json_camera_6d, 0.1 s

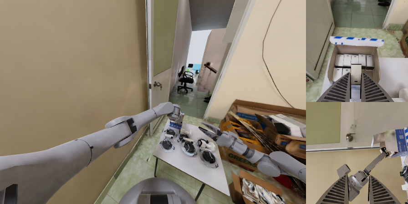R 365 177 637, -70 -44 56, -13 85 51, 43. L 229 172 827, 30 35 89, 91 17 -37, 20. Base. Camera 687, -1 -86 -50
{"right": {"position": [0.365, 0.177, 0.637], "rotation": [0.702, -0.289, 0.651, -0.126, 0.849, 0.513], "gripper": 0.043}, "left": {"position": [0.229, 0.172, 0.827], "rotation": [0.282, -0.922, 0.263, 0.912, 0.172, -0.373], "gripper": 0.020}, "base": [0.000, 0.000, 0.000]}

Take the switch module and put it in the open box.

{"right": {"position": [0.365, 0.177, 0.637], "rotation": [0.702, -0.289, 0.651, -0.127, 0.849, 0.514], "gripper": 0.045}, "left": {"position": [0.227, 0.173, 0.828], "rotation": [0.288, -0.921, 0.263, 0.912, 0.180, -0.368], "gripper": 0.009}, "base": [0.000, 0.000, 0.000]}
